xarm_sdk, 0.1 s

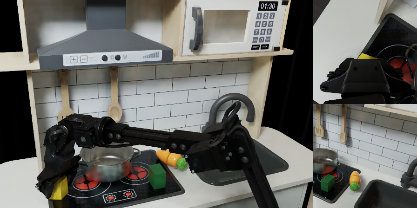R 376 277 29, 32 17 -93, 48 -88 1, 38. Camera -184 344 425, 83 -42 -37, -44 -90 4
arm.set_servo_cartesian([375.9, 276.9, 28.6, 179.7, -21.0, 28.6])
arm.set_gripper_position(626)

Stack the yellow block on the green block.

arm.set_servo_cartesian([375.0, 272.5, 61.0, 179.6, -20.9, 28.2])
arm.set_gripper_position(0)
